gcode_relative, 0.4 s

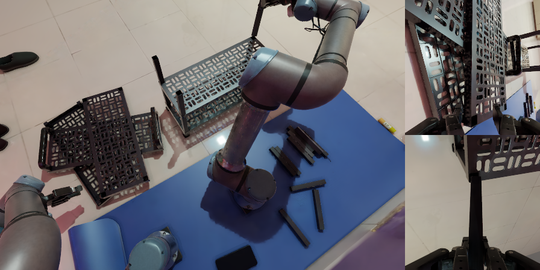R 646 -683 367, 68 19 -71, 3 96 29, 22. L 369 403 123, 3 -81 -59, -9 -59 80, 48. Camera -2 24 1003, 34 -20 -92, -51 -86 0

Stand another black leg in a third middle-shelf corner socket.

T1 G91 G1 X-0.7 Y0.3 Z-5.4 A0.3 B0.4 C0.5 S0.4
T2 G91 G1 X0.0 Y0.0 Z0.0 A0.0 B0.0 C0.0 S48.6
